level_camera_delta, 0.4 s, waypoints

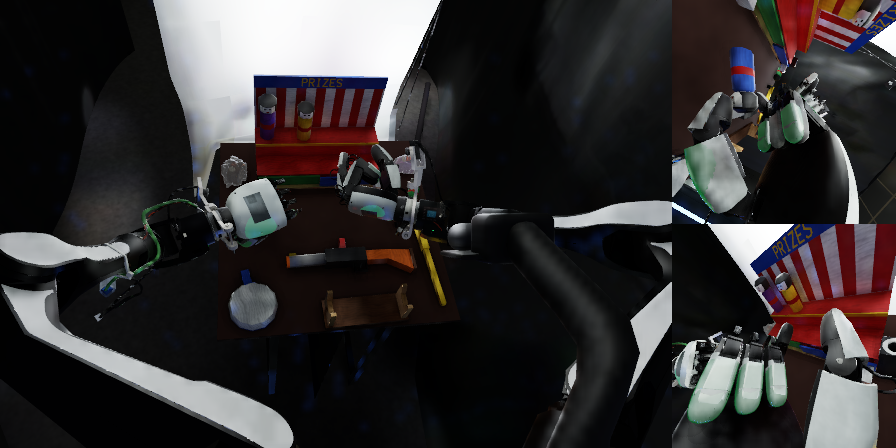R 134 647 591, -15 44 88, 96 -16 24, 45, tips 45 106 70, 47 38 75, 21 76 6, 35 73 -11, 48 72 -25. L -22 736 474, 48 87 9, 78 -47 41, 30, tips 31 -98 73, 31 -41 76, 20 -73 13, 36 -71 1, 49 -73 -16. Camera 800, 11 83 55, 99 -13 0

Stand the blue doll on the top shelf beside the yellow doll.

R500499501500501501506t500499500i500501500 L514487517468454466470t500500500
